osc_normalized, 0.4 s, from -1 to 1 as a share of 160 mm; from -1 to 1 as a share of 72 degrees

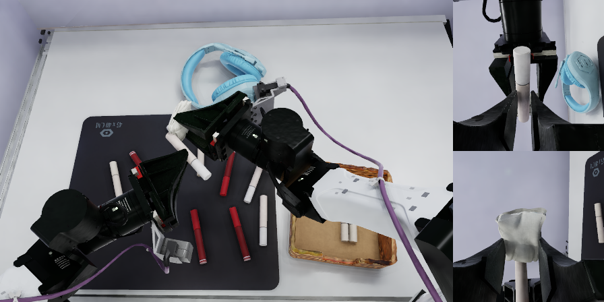R 323 83 217, 60 79 -6, -5 -4 -100, 37. L 249 78 221, 50 -86 -1, -1 1 -100, 14. Camera 10 -17 737, 44 5 -89, 2 -100 -4

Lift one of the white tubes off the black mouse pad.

[0.000, -0.012, 0.000, 0.000, 0.000, 0.000, 1.00, 0.001, 0.000, -0.002, 0.001, 0.002, 0.001, 1.00]
